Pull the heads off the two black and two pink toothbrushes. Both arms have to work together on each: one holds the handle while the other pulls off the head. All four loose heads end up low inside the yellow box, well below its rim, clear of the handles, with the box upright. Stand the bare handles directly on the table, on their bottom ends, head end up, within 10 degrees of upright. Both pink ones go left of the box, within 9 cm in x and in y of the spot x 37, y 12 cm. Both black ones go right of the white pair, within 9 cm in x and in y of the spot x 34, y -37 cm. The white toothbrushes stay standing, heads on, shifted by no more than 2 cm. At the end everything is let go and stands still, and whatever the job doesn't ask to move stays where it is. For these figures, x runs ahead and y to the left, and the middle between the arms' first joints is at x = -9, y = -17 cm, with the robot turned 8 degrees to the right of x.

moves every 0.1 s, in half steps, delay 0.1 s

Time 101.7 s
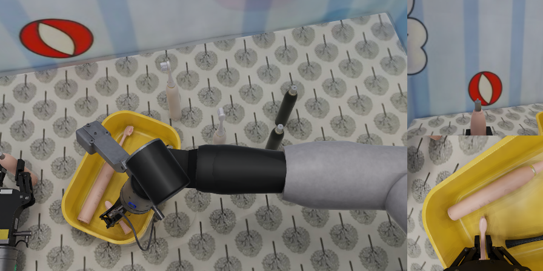C569 R456708288464593492574534558008e560641287 L412687311500497600600500500024e401620212

R501502506
R501500504
hold
hold
hold
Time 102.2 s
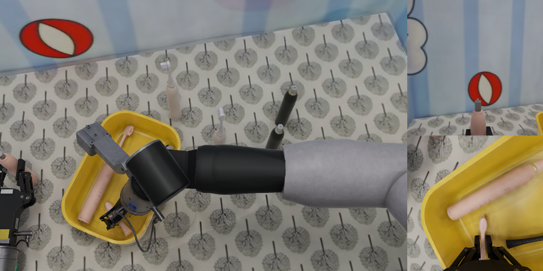C569 R456708289464593493574533559008e559640288 L412687311500497600600500500024e402620212

hold
hold
hold
R500502502498500498514 L500500500500500500517
R500502500498500500510 L500500500500500500517
R500500502500500500507 L500500500500500500514
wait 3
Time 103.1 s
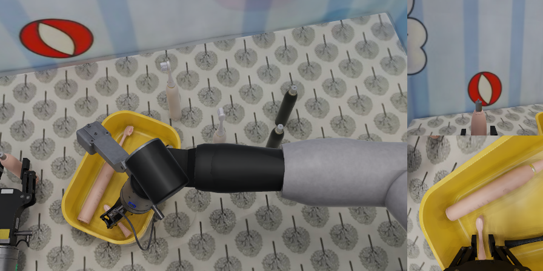C569 R456708289464593492574533558018e559640288 L412687311500497600600500500039e401620211

hold
R502472500 L504500470498502502500
R504444501 L505498442495502503500
R501426504 L502500425494500501500
R501454504 L501502451
R507454505506502511500 L518496481485502503500
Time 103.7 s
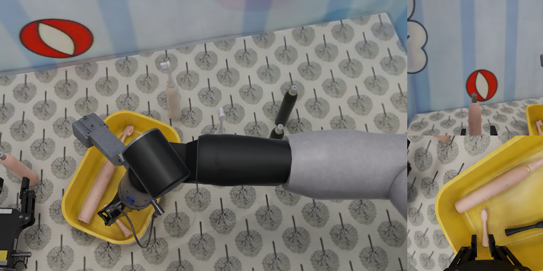C569 R457696289463593493574534559018e563638291 L414687300501502600600501499039e400614205

R517440505508504520500 L539488497476504510500
R517442505506502520500 L536480501478504508500
R520446504506502522500 L542476506476506508500
R524438505511504529500e578500505 L550476506469506510500
R520460502506504520500e556496505 L535476507482504507500
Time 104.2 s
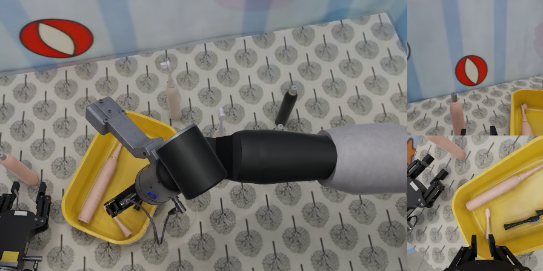C569 R461681291445584501568543559018e576637292 L425685300505526596599509493039e399604199

R524462505507502518500 L535478509483504505500
R527446509510504524500 L541488508472506509500
R523456507506504520500 L537478509482506507500
R527460507505504517500 L532482514484504507500
R532448512508504524500 L536496515476504510500
